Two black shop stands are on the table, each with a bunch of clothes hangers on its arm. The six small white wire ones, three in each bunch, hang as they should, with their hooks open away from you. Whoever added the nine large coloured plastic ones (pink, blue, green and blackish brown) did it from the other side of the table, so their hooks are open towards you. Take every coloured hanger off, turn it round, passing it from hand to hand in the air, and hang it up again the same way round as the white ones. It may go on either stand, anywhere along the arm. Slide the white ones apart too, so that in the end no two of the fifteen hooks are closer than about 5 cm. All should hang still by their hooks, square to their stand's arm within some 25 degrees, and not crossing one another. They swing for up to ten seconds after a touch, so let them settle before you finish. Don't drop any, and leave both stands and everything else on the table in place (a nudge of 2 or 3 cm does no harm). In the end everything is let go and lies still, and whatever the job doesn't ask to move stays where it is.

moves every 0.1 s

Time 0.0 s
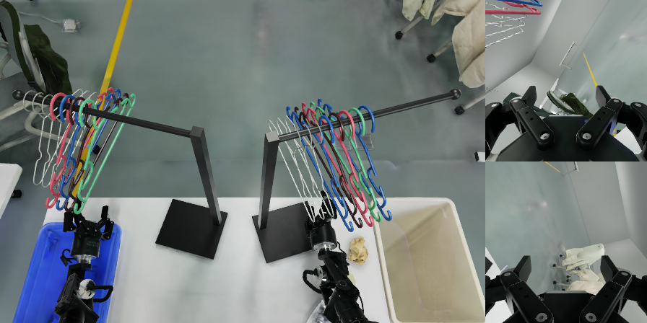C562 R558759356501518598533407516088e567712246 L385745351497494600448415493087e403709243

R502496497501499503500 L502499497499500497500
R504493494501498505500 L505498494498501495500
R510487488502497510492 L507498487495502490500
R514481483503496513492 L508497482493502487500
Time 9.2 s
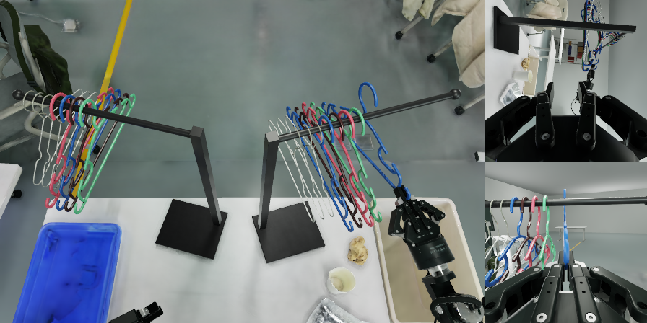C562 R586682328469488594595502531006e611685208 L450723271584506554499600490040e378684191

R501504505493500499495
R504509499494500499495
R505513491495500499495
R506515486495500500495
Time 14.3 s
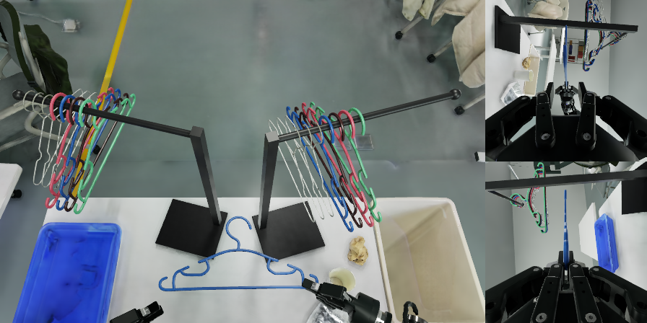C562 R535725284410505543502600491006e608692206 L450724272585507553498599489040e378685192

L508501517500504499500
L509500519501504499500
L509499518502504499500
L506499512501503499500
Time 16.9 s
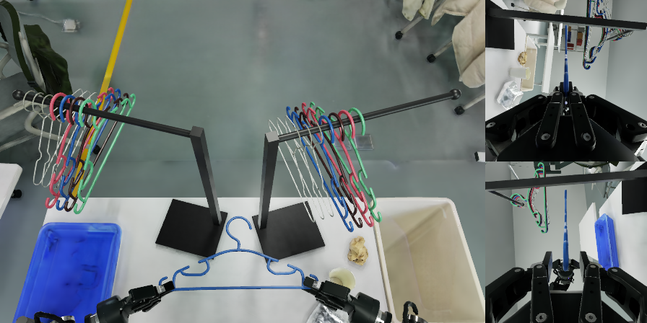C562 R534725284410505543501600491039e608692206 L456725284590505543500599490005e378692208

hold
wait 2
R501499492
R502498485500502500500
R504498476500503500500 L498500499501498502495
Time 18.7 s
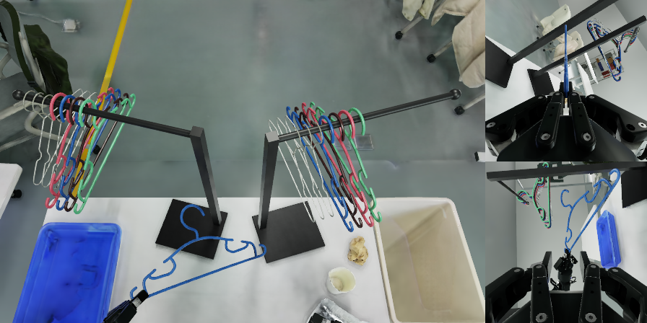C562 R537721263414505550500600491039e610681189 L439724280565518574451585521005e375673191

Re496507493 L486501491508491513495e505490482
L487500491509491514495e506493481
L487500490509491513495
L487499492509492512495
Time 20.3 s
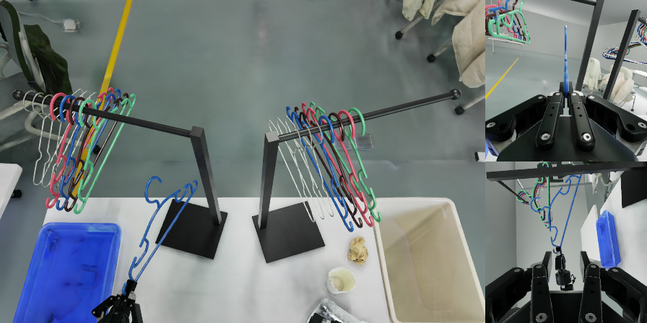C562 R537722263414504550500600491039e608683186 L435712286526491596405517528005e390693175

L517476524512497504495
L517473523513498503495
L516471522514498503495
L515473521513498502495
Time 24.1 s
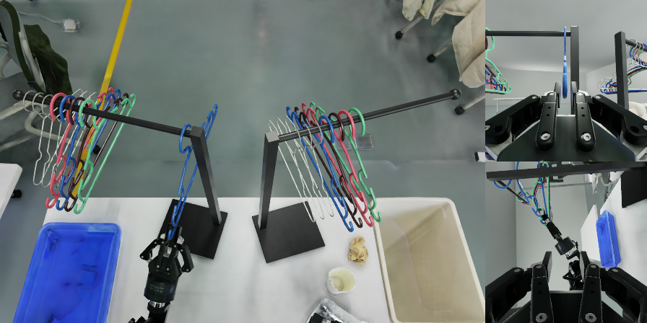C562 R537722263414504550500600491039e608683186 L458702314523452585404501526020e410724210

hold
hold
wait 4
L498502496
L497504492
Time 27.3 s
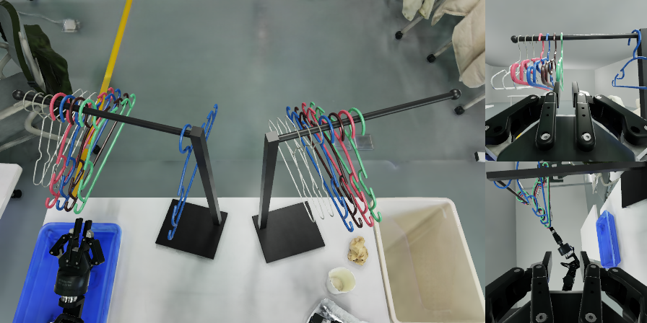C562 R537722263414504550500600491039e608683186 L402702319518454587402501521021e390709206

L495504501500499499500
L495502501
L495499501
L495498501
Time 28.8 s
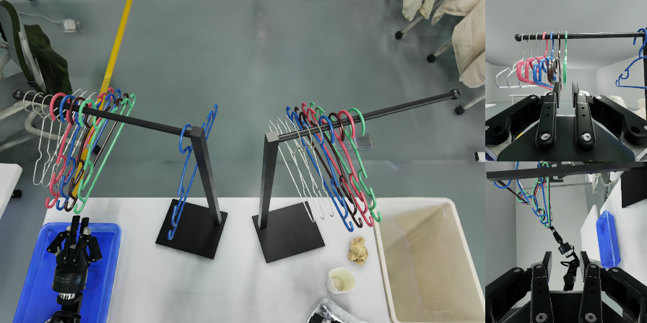C562 R537722263414504550500600491039e608683186 L400702321517454587402501520021e393712207

L504491514
L503491514
L502494509e505505507
L501495507e506505505
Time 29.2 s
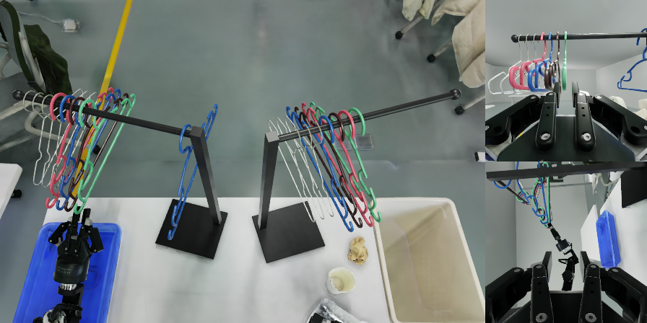C562 R537722263414504550500600491039e608683186 L401700326517454587402501520021e393713211

L502497507
L502496507
L501496506
L501497506
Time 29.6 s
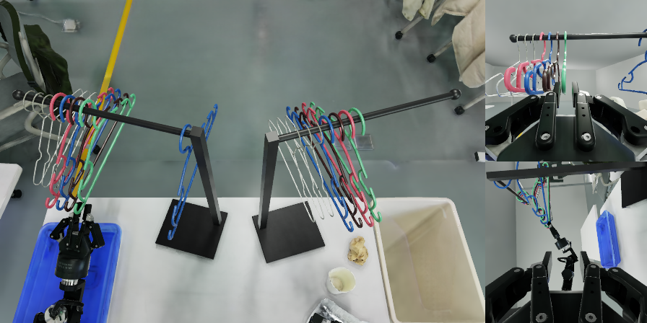C562 R537722263414504550500600491039e608683186 L402699328517454587402501520021e394714213

L501497506
L501497505
L500498503500500501479
L500499501500500501479
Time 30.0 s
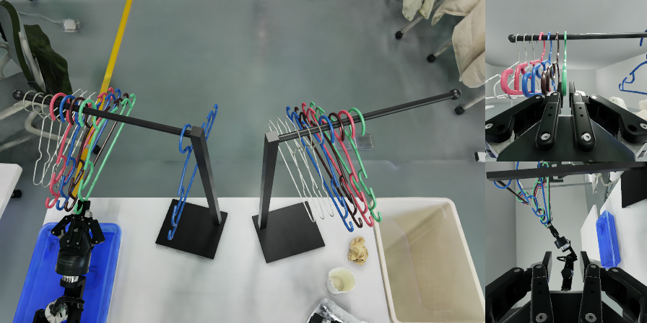C562 R537722263414504550500600491039e608683186 L402698330517454587402501520008e394714214

L500499501500500501489
L500499500500500500494
L500500500500500500494
L500500500500499500494
hold
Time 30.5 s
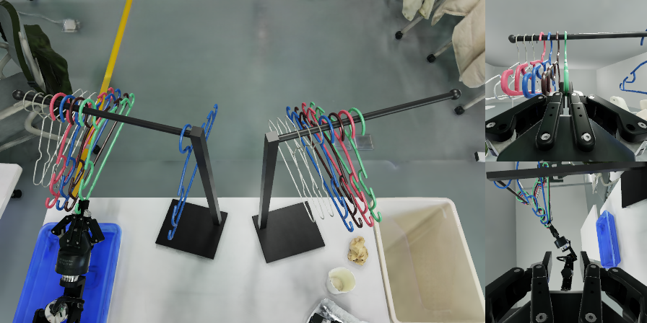C562 R537722263414504550500600491039e608683186 L402698330517454587402500519006e394714214

hold
hold
hold
L502497498499500500495
L504494496498500501495
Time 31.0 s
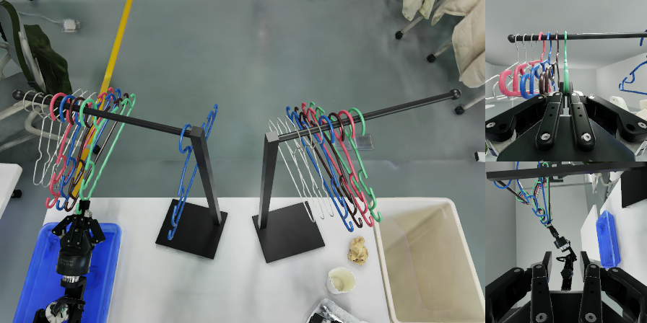C562 R537722263414504550500600491039e608683186 L403697329517455588402501519006e394713213

L507489491496500501494
L509485488494500502495
L511481489494500502494
L511479492494500502494
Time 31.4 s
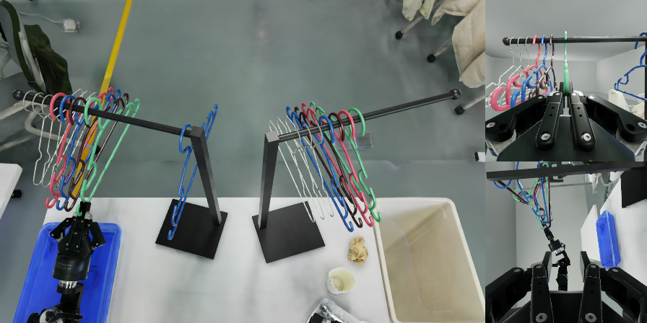C562 R537722263414504550500600491039e608683186 L407691326517463591402501519006e390709207

L513477497495500503494
L513476502495500503494
L513478508495500502494
L513479513495501502494
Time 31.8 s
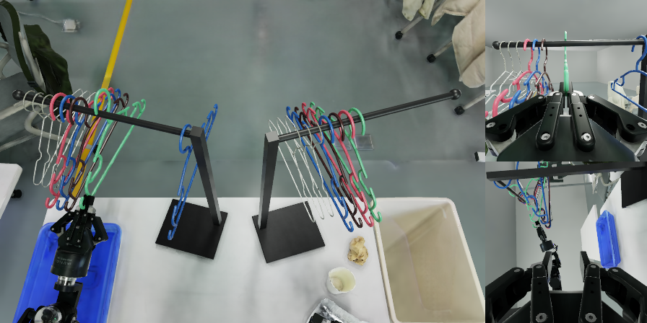C562 R537722263414504550500600491039e608683186 L412683328518471594402500519006e386705207

L512486514495501502494
L511493514495500502494
L508503508495500501494
L506508502495501500494
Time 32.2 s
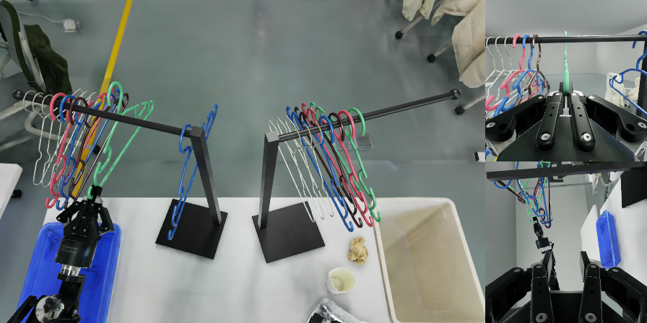C562 R537722263414504550500600491039e608683186 L416683332519479596402500520006e385703211

L502515494495501500494
L499518489495500500495
L497519483495500499494
L496519479496501498494
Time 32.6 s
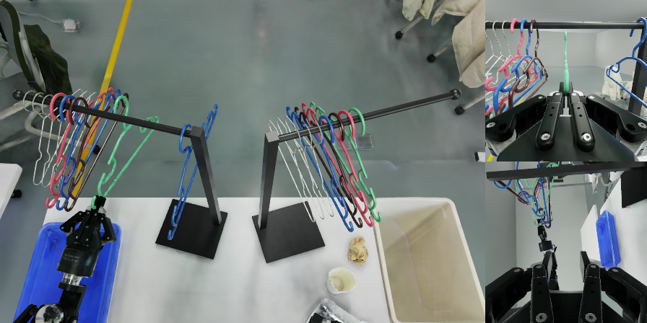C562 R537722263414504550500600491039e608683186 L416689327521485597402502521006e384702206

L495521473495502496494
L493523470492502494494
L495517479494501496494
L495517479493502494494
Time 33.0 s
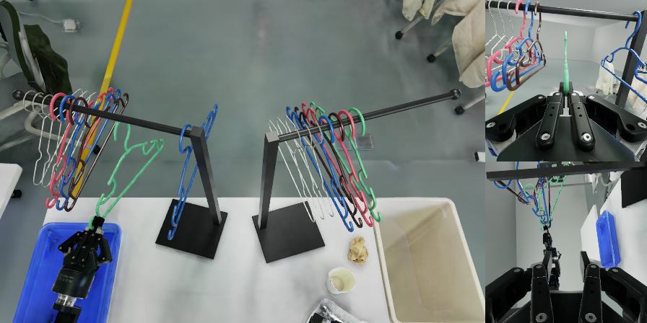C562 R537722263414504550500600491039e608683186 L414697317523492597403511523006e384699195

L494517473490504490494
L494516477491503493494
L495517478490504492494
L496515475488505488494
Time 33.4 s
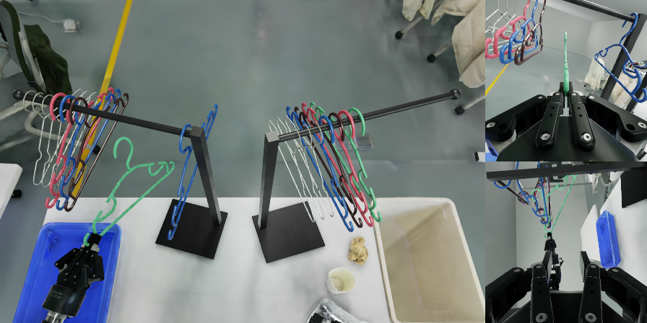C562 R537722263414504550500600491039e608683186 L412702308528500596408528527006e383693187

L496518473486505488494
L497518475486506488494
L499516477486506487494
L500514479486506487494
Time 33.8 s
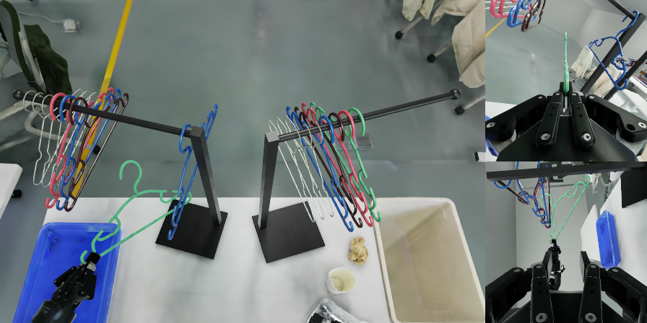C562 R537722263414504550500600491039e608683186 L412707298538512592418551527006e383685180

L506513482487507488494
L510512485488507488494
L515510489488508487494
L518509492489508487494
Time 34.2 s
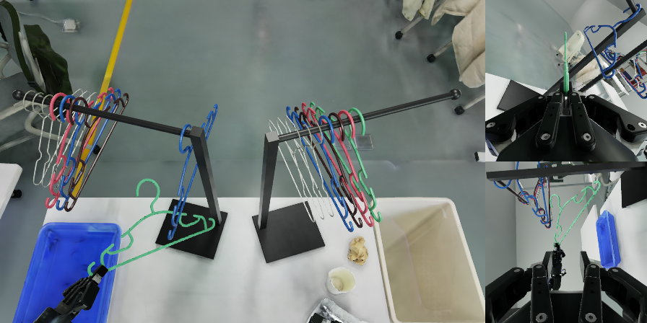C562 R537722263414504550500600491039e608683186 L417712292551519584433570524006e381681181

L521507495490508487494
L523506496490509486494
L525505497490509487494
L525504499491509487494
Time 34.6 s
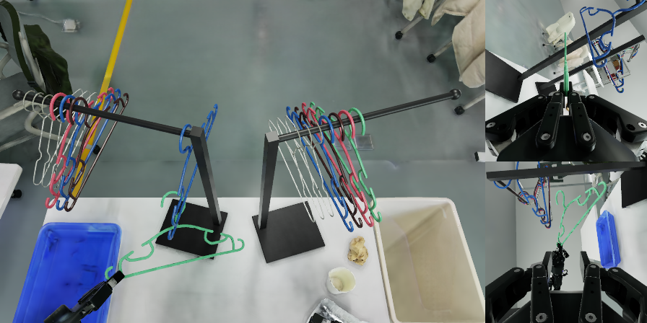C562 R537722263414504550500600491039e608683186 L428716289565520574451585519006e379682186

L526504499491509487494
L526503500491509487494
L527503501491509487494
L527502501491509487494
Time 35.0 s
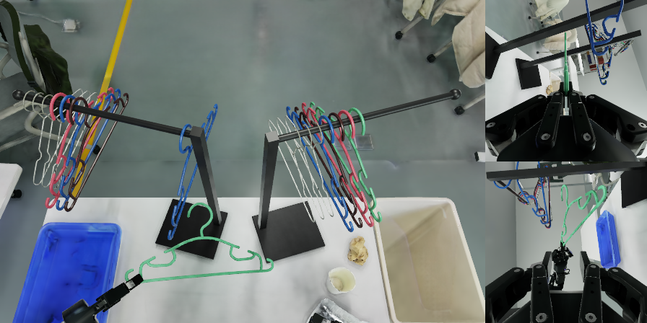C562 R537722263414504550500600491039e608683186 L439720288577517561471595510006e378686193

L527501501491509487494e496507526
L524501502492508488494e496504527
L514499504496506494494
L512498503497505494494
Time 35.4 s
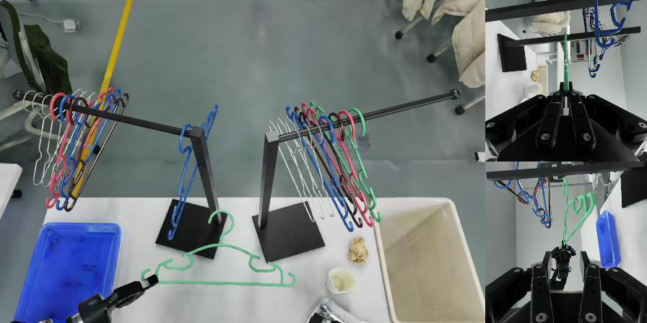C562 R537722263414504550500600491039e608683186 L447721288585512551486599501006e377689202

L513501501495505493494
L512501501495505494494e499501518
L510500502497504495494e497496518
L504498503499503498494
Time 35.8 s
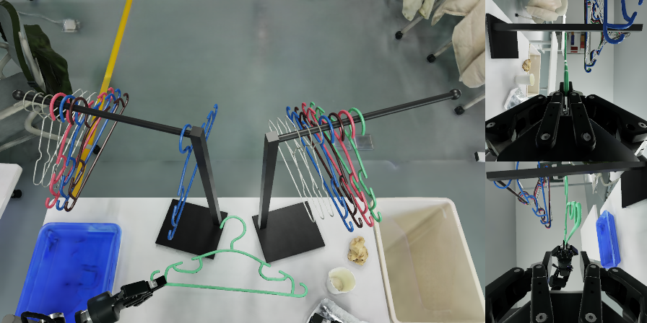C562 R537722263414504550500600491039e608683186 L452722287589508545494600495006e377690207

L504499503499502498494
L505500501498503497494
L506501500497503496494
L506499502498503496494
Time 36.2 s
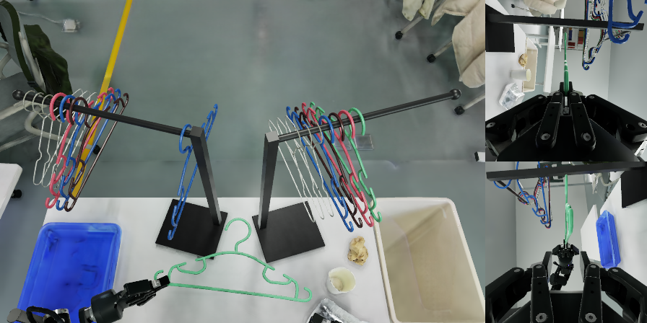C562 R537722263414504550500600491039e608683186 L454723287591505541498600491006e378691210

L505499502498503497494
L502498503
L500497502
hold
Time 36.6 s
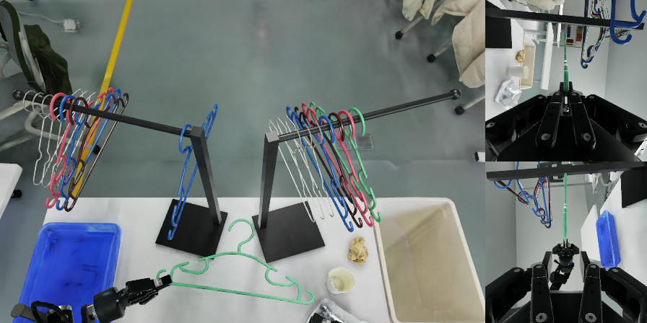C562 R537722263414504550500600491039e608683186 L455723287592504539500599490006e377690213

hold
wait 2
R496500508500498501500
R491500515500496501500
R490499518501496500485
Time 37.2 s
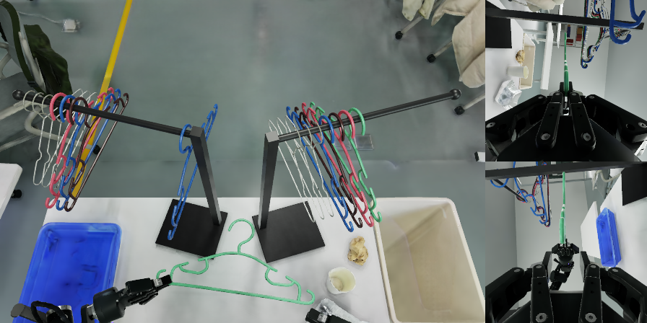C562 R535722266412505547500600490037e608686189 L455722287592504539500599490006e377690213

R492498516501496500485
R494498513501497501490
R495498511501497501500e503502517
R495499508e504498516
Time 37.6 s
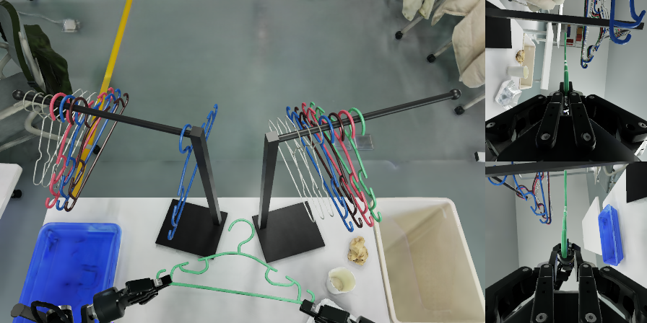C562 R532722271410503543499600491025e608690195 L455722287592504539500599490006e377690213

R497499508
R497500506500498499500
R497500506
R497499506500498500500
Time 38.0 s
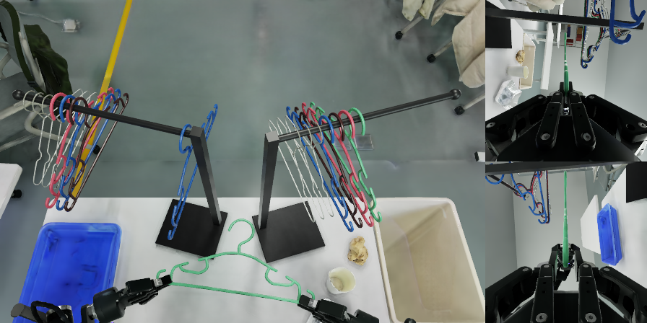C562 R531722273409504541500600491025e609690198 L455722287592504539500599490006e377690213

R498500505e502498511
R499500503501500501475e503496509
R500499502501500500475
R500500501500500499487
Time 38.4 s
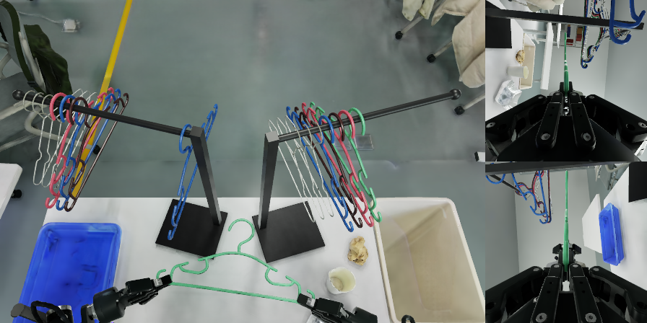C562 R530722274409503541500600491006e609690201 L455722287592504539500599490006e377690213

R501500500500500499495
R500500500500500500495
R500501500500500500495
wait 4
L500501500500500500535
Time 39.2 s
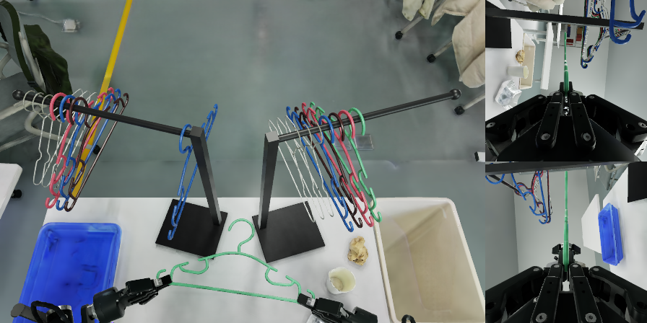C562 R530722274409504541500600491006e609689201 L455722287592504539500599490009e377690213

L500501500500500500535
L500500500500500500527
L500500500500500500508
hold
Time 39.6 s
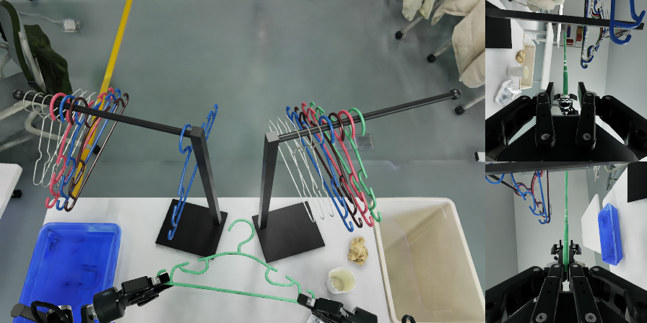C562 R530722274409504541500600491006e609689201 L455722287592504539500599490039e377689213

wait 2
L499500494500498500500
L497501488500496500500
R504499501501501498495 L494503480500494501500
R507499501502502497495 L492504474499492502500
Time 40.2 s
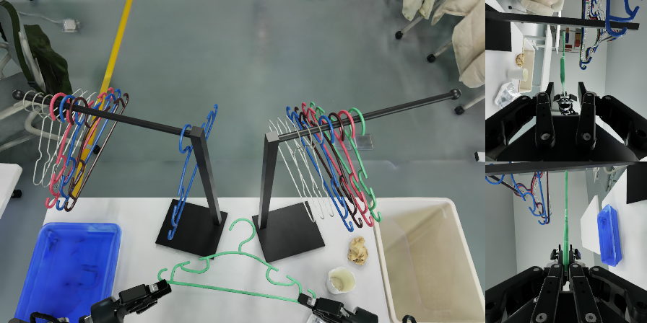C562 R531722275409505542501600492006e610688200 L454722282589504546500600492039e376686208

R515500501504504493495 L491505471498491502500
R521500501506506490495 L491505470498492502500
R528500500507508488495 L493505475498494502500
R531501500508509486495 L494504480498495501500e503494475
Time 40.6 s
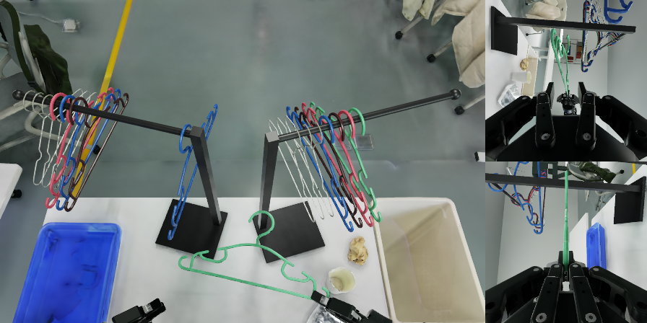C562 R540721276415512552515599501006e612679197 L451722273584506554499600492039e375679200

R532502499507508485495 L496502489499497501500e505503478
R531501499507508485495 L499506493497498499500
R532502499507508485495 L500503498
R532502499506508485495e499473491
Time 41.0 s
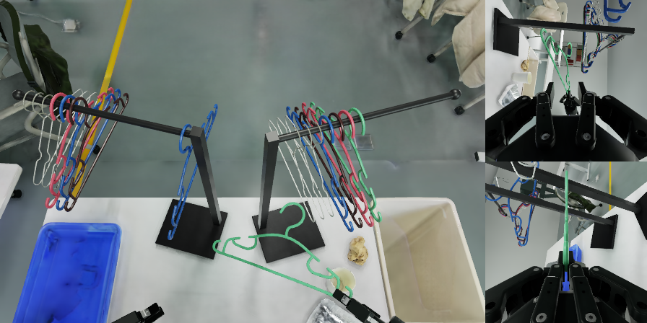C562 R554721278426522564536593510006e613665195 L450723271583506556499600490039e376680194

R532502500506508485495e497478488 Le504507491
R533503499506508485495 Le505508489
R532503499506508485495 L500502499
R531503500506508485495e493501475
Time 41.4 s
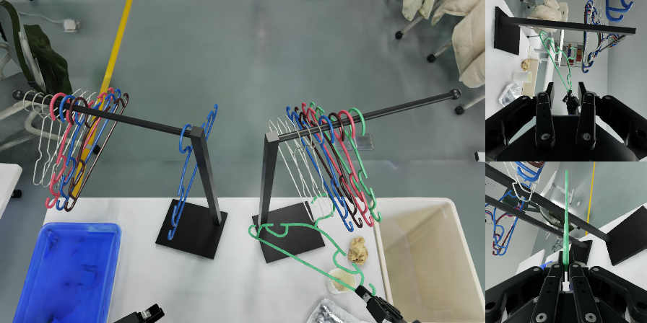C562 R567720279440529575557580515006e612658191 L450724270583506556500599489039e377682192

R530502502506508486495e492513468
R532496508509509487495
R528493512510508487495 Le505507491
R525493514511508487495 Le505507491
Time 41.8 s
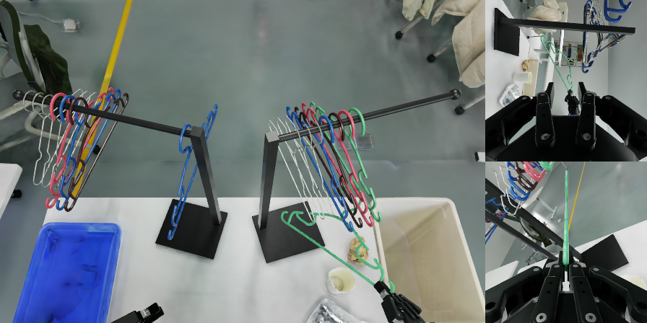C562 R579719283455529585574565517006e610662183 L450723271583506556499599490039e377682191

R521491516512507487495e497515491
R518489518512506487495e498517494
R518485521513506488495
R516485521513505487495
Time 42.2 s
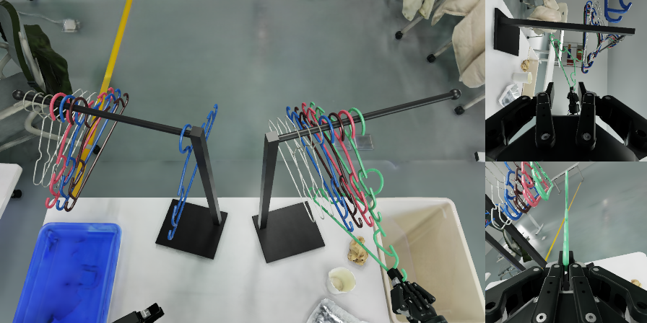C562 R587715290468521592587546519006e610667182 L450723271583506556499599490039e378683191

R516485521513505487495
R515484522513505487495
R515484523513505488495
R515482523514505488495 Le503504495
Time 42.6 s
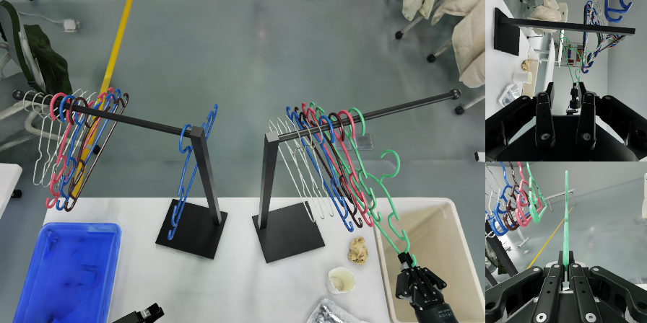C562 R594710299478509597595526519006e610672186 L450723271583506556499599490039e378683190

R516481524514505488495 Le503504495
R516480524514506488495
R517477523516506490495
R518475522517505491495e495531513
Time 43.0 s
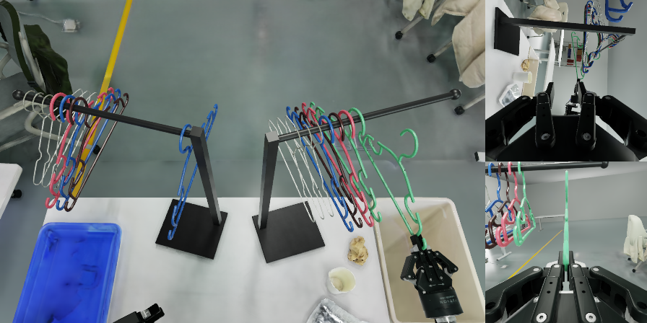C562 R601702308486492599599505515006e610681191 L450723271583506556499599489039e378684189

R518476520516504494495
R517476518515504498495
R512479520511503499495
R508481523509501500495
